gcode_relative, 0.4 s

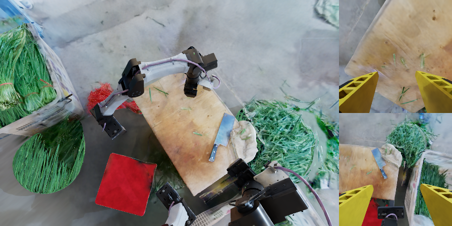R 276 -325 311, 51 -2 -86, 0 -100 3, 94. L 448 85 85, 7 -12 -99, -82 -57 2, 73. Camera 105 -113 898, 19 21 -96, 75 -66 0

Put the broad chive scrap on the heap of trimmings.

T2 G91 G1 X-0.9 Y0.3 Z-22.3 A0.3 B0.3 C0.0 S34.5
